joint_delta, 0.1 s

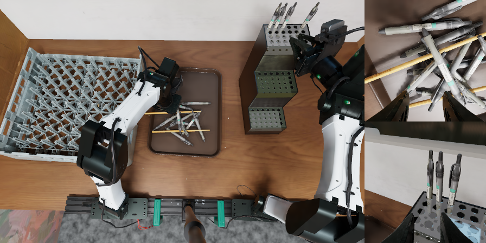R joints -17 81 77 -8 -43 -8, 437 -278 405, 89 42 -16, 42 -91 -1, 22. L joints -24 111 87 -57 6 -4, 361 77 112, 10 -14 -98, -35 -93 10, 29. Camera 24 19 906, 34 1 -94, 2 -100 -1

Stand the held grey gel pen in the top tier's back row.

R500500500500500500501 L479586610446462322496
